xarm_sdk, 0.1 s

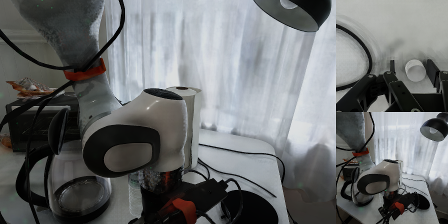R 363 -198 16, 0 0 -100, -86 51 0, 48. Camera 56 -310 440, 90 29 -33, 32 -95 4
arm.set_servo_cartesian([363.4, -198.0, 16.3, 179.9, -0.1, -120.4])
arm.set_gripper_position(462)

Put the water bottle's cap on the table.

arm.set_servo_cartesian([363.7, -198.5, 23.3, 180.1, 0.0, -120.4])
arm.set_gripper_position(464)
